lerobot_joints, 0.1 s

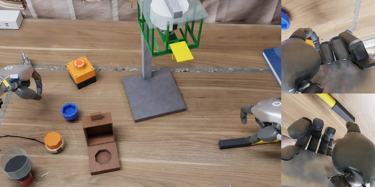R joints -63 -80 -17 -113 -20 6 11, 488 -258 94, 8 17 -98, -99 -11 -10, 40, tips -52 -134 240, -49 -185 240, -11 -127 172, 11 -127 167, 23 -134 139. L joints 52 54 11 -96 28 4 -24, 581 352 96, 6 -13 -99, 96 29 2, 0, tips -61 160 214, -64 166 216, -32 148 127, -13 150 125, 2 166 111. Camera -5 -6 892, 60 6 -80, 7 -100 -2
{"right_j1.pos": -63.4, "right_j2.pos": -80.0, "right_j3.pos": -17.0, "right_j4.pos": -112.7, "right_j5.pos": -20.1, "right_j6.pos": 6.3, "right_j7.pos": 10.8, "right_grip.pos": 41, "right_thumb_x.pos": -52.0, "right_thumb_y.pos": -134.2, "right_thumb_z.pos": 240.1, "right_index_x.pos": -49.4, "right_index_y.pos": -184.9, "right_index_z.pos": 239.5, "right_middle_x.pos": -10.8, "right_middle_y.pos": -127.4, "right_middle_z.pos": 172.3, "right_ring_x.pos": 10.7, "right_ring_y.pos": -126.6, "right_ring_z.pos": 166.5, "right_little_x.pos": 22.8, "right_little_y.pos": -134.1, "right_little_z.pos": 139.5, "left_j1.pos": 51.6, "left_j2.pos": 54.5, "left_j3.pos": 11.1, "left_j4.pos": -95.8, "left_j5.pos": 27.8, "left_j6.pos": 4.2, "left_j7.pos": -24.3, "left_grip.pos": 0, "left_thumb_x.pos": -61.3, "left_thumb_y.pos": 159.9, "left_thumb_z.pos": 213.9, "left_index_x.pos": -63.9, "left_index_y.pos": 166.4, "left_index_z.pos": 215.7, "left_middle_x.pos": -32.2, "left_middle_y.pos": 148.4, "left_middle_z.pos": 127.4, "left_ring_x.pos": -12.8, "left_ring_y.pos": 150.5, "left_ring_z.pos": 125.0, "left_little_x.pos": 1.9, "left_little_y.pos": 165.9, "left_little_z.pos": 111.4}

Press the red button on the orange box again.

{"right_j1.pos": -63.8, "right_j2.pos": -80.2, "right_j3.pos": -16.6, "right_j4.pos": -112.7, "right_j5.pos": -20.0, "right_j6.pos": 6.2, "right_j7.pos": 10.6, "right_grip.pos": 44, "right_thumb_x.pos": -51.9, "right_thumb_y.pos": -134.5, "right_thumb_z.pos": 240.1, "right_index_x.pos": -49.4, "right_index_y.pos": -184.8, "right_index_z.pos": 239.5, "right_middle_x.pos": -10.8, "right_middle_y.pos": -127.4, "right_middle_z.pos": 172.5, "right_ring_x.pos": 10.7, "right_ring_y.pos": -126.6, "right_ring_z.pos": 166.7, "right_little_x.pos": 22.8, "right_little_y.pos": -134.1, "right_little_z.pos": 139.5, "left_j1.pos": 44.9, "left_j2.pos": 51.9, "left_j3.pos": 16.0, "left_j4.pos": -93.3, "left_j5.pos": 30.1, "left_j6.pos": 4.9, "left_j7.pos": -25.9, "left_grip.pos": 0, "left_thumb_x.pos": -61.9, "left_thumb_y.pos": 159.3, "left_thumb_z.pos": 214.3, "left_index_x.pos": -63.7, "left_index_y.pos": 165.7, "left_index_z.pos": 215.4, "left_middle_x.pos": -32.2, "left_middle_y.pos": 148.4, "left_middle_z.pos": 127.6, "left_ring_x.pos": -12.8, "left_ring_y.pos": 150.4, "left_ring_z.pos": 125.1, "left_little_x.pos": 1.9, "left_little_y.pos": 165.9, "left_little_z.pos": 111.4}
